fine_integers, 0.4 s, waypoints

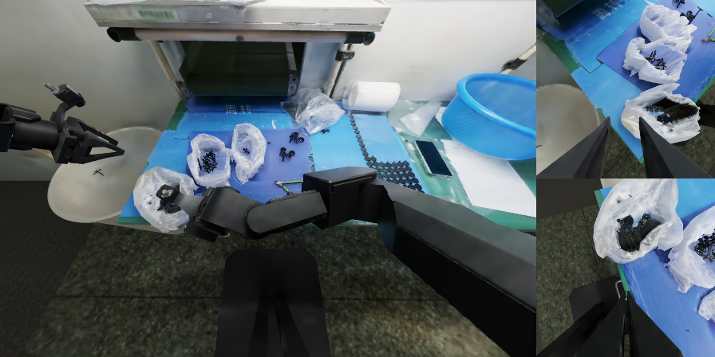R 328 190 75, 17 54 -82, 95 -31 0, 2. L 479 409 171, 41 -39 -82, -70 -72 0, 40. Base. Camera 219 23 463, 49 -1 -87, -1 -100 0
32827,18978,7465,-21919,-15823,-6801,179,47907,40866,17088,25974,-10576,8148,3965,0,0,0

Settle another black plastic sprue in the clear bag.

32805,19365,7937,-21899,-15931,-6961,256,47873,40857,17067,25982,-10590,8120,4020,0,0,-5
